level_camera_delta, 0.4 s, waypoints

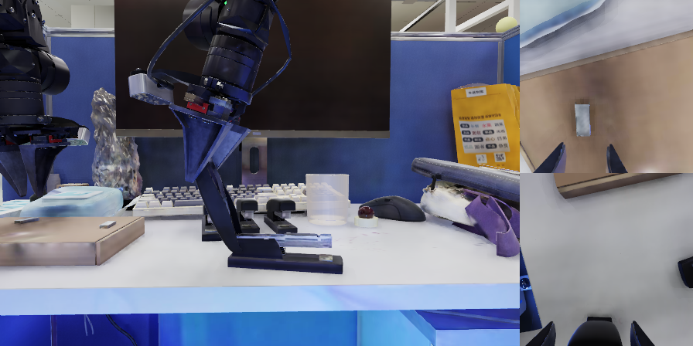R -66 13 390, -31 95 5, 17 0 98, 49. L -326 41 484, 5 100 8, 97 -2 -23, 28. Camera 117, 0 4 100, 100 0 0

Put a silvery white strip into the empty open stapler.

R569457483499500504505 L494503502499497503499
